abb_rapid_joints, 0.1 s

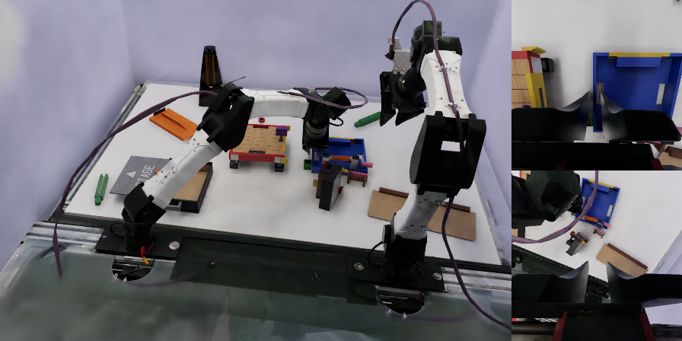R joints -1 72 84 -70 -17 -13, 264 -266 254, 51 29 -81, 33 -94 -13, 36. L joints -50 146 130 -45 -30 -45, 423 -93 27, 64 3 -76, 5 -100 0, 21. Camera -714 -79 863, 77 11 -63, 14 -99 0
T_ROB_R: MoveAbsJ [-0.5,72.1,83.7,-69.8,-17.1,-12.7], vmax, fine, tool0;
T_ROB_R: g_MoveTo 36.3;
T_ROB_L: MoveAbsJ [-49.8,146.4,129.5,-45.3,-30.2,-45.0], vmax, fine, tool0;
T_ROB_L: g_MoveTo 20.8;

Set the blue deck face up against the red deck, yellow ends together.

T_ROB_R: g_MoveTo 36.5;
T_ROB_L: MoveAbsJ [-49.9,146.4,129.2,-45.5,-29.8,-45.0], vmax, fine, tool0;
T_ROB_L: g_MoveTo 19.6;
